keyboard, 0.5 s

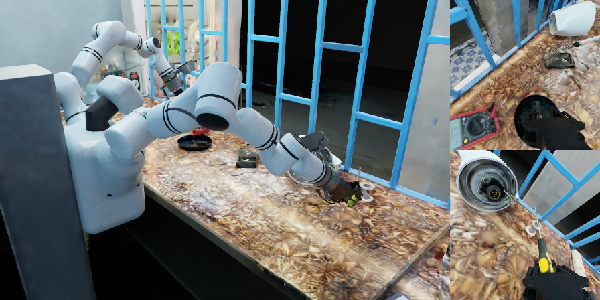R 342 482 819, 65 61 45, 76 -55 -35, 29. L -124 442 1386, 50 86 -8, -16 0 -99, 38. Camera 559, 0 39 92, 100 0 0

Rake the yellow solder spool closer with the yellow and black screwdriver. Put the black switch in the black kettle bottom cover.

R> a38 f17 w34 i7 e8 j12 x29
